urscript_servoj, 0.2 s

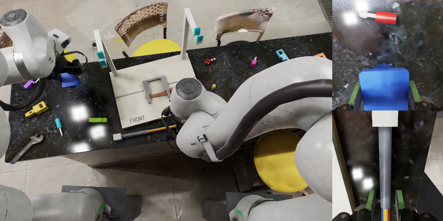R joints 0 16 35 -150 -22 163 134, 322 -25 17, -2 4 -100, -97 -22 1, 28. L joints 7 7 5 -140 -3 146 3, 476 406 96, -1 -2 -100, 24 -97 2, 61. Camera 75 5 917, 32 2 -95, 4 -100 -1
servoj([0.0070, 0.2721, 0.6065, -2.6238, -0.3906, 2.8378, 2.3449]) # right
rq_move(172) # right
servoj([0.1266, 0.1273, 0.0953, -2.4349, -0.0489, 2.5495, 0.0478]) # left
rq_move(74) # left

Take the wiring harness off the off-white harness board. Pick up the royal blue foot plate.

servoj([-0.0532, 0.1192, 0.7317, -2.6098, -0.2437, 2.6714, 2.2348]) # right
rq_move(174) # right
servoj([0.1233, 0.1161, 0.1039, -2.4334, -0.0176, 2.5500, 0.0168]) # left
rq_move(193) # left
